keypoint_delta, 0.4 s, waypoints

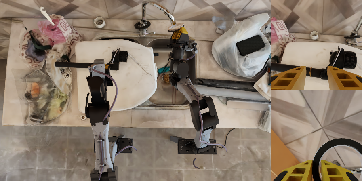R 207 1040 431, 11 -37 92, -50 78 37, 9. L -158 1029 254, -8 49 87, 100 1 9, 28. Camera 1343, 0 99 14, 100 0 0

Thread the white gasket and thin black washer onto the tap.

R494486503493506504502491497 L500500500504500501495500500
